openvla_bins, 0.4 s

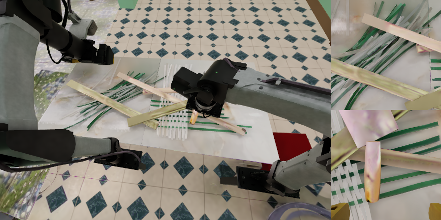R 148 -12 511, 23 12 97, 93 25 -26, 64. L -246 -179 465, 12 -2 99, 99 10 -11, 94. Camera 619, -7 -48 -88

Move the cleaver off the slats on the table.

121 130 132 128 128 129 171 128 128 128 128 128 128 255
